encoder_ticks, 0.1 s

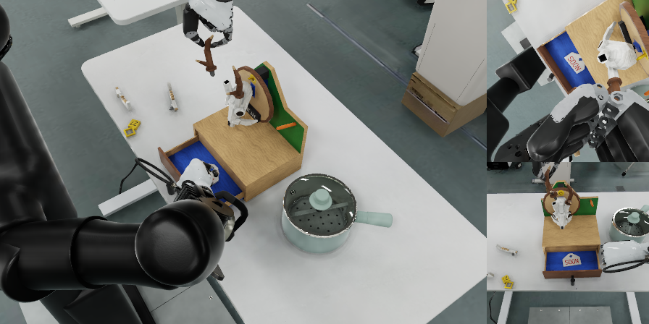R joints 109 -44 -51 110 -141 -26 -6, 323 -134 136, 0 0 -100, -4 100 0, 32, tips -67 131 180, -67 178 195, -65 125 143, -84 131 130, -103 137 119. L joints -134 17 32 -60 45 -46 2, 464 67 362, -23 -8 -97, 86 -48 -16, 12, tips 38 119 194, 42 165 208, 45 124 154, 66 127 145, 87 134 139. Camera 105 -620 998, 32 50 -81, 84 -55 0
3289,1546,1464,3305,441,1756,1983,32,-67,131,180,-67,178,195,-65,125,143,-84,131,130,-103,137,119,518,2242,2414,1362,2559,1521,2076,12,38,119,194,42,165,208,45,124,154,66,127,145,87,134,139

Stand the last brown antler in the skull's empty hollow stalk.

3289,1546,1464,3305,441,1756,1983,38,-67,132,180,-67,178,195,-65,125,143,-84,131,130,-103,137,119,528,2229,2429,1322,2738,1604,2001,0,38,118,194,42,165,208,45,124,154,66,127,145,87,134,139
